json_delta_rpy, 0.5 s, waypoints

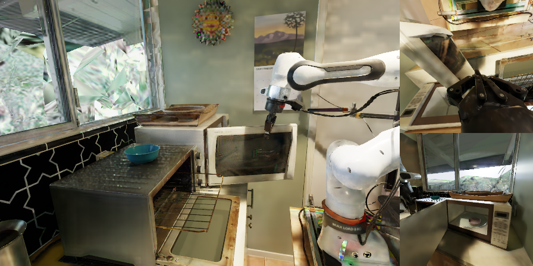R 267 -154 269, 21 -2 -98, 11 99 1, 0. Camera 220 762 499, 36 -91 -23, -93 -36 -4

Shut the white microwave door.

{"arm": {"position": {"x": 1.6, "y": -1.5, "z": 16.9}, "rotation": {"roll": -0.9, "pitch": -3.7, "yaw": 1.0}}}
